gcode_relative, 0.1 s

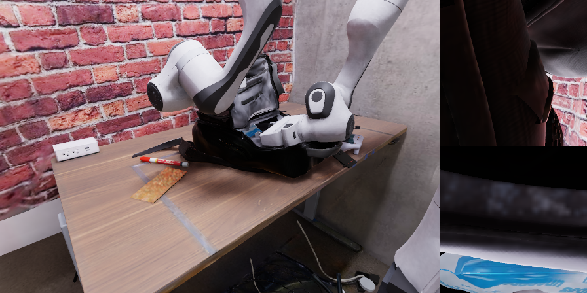R 549 80 96, 96 15 -26, -18 98 -12, 78. L 606 216 270, 20 -98 0, 96 19 -20, 13. Camera 36 715 377, 71 -58 -40, -63 -77 0

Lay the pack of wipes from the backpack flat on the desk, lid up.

T1 G91 G1 X5.1 Y1.0 Z1.1 A0.1 B-0.8 C0.3 S78.0
T2 G91 G1 X0.0 Y0.0 Z0.0 A0.0 B0.0 C0.0 S10.5
